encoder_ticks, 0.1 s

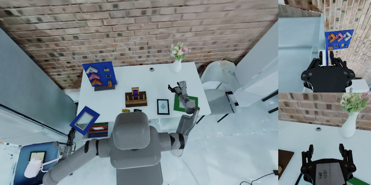R joints -5 14 32 -124 3 49 44, 465 -343 220, 94 21 -28, 22 -98 1, 70. L joints 49 58 12 -64 -140 18 -76, 219 529 1, 99 -10 0, 0 -1 100, 20. Camera -121 -28 1220, 47 -2 -88, -7 -100 -1
1996,2205,2411,633,2083,2604,2550,70,2607,2711,2184,1320,455,2252,1185,20

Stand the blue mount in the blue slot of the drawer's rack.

1996,2205,2411,633,2083,2604,2550,70,2604,2686,2138,1318,478,2264,1211,20
